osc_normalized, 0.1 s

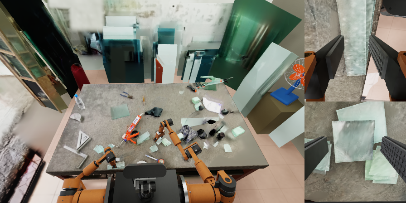R 572 -114 50, 8 7 -99, 59 -80 0, 70. L 343 298 46, 0 0 -100, -100 -10 0, 35. Camera -116 -14 1408, 67 -3 -74, -5 -100 0

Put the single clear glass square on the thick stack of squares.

[0.000, 0.000, 0.000, 0.000, 0.000, 0.000, -1.00, 0.000, 0.000, 0.000, 0.000, 0.000, 0.000, -0.01]
